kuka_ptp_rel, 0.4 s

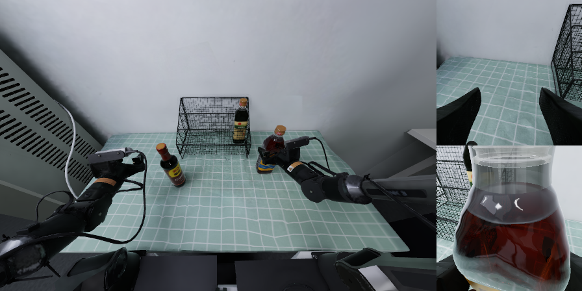R joints 14 89 -21 0 -50 -2, 369 -188 140, 92 28 -29, 29 -96 -1, 77. L joints 12 58 -11 8 -26 -10, 292 351 179, 93 18 -32, 19 -98 0, 69. Camera 18 17 530, 69 2 -73, 0 -100 -2

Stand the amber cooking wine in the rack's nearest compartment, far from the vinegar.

R: PTP_REL {A1 -1.69, A2 -15.19, A3 -7.50, A4 -20.62, A5 23.75, A6 16.91}
R: GRIP(36.3)
L: GRIP(69.6)
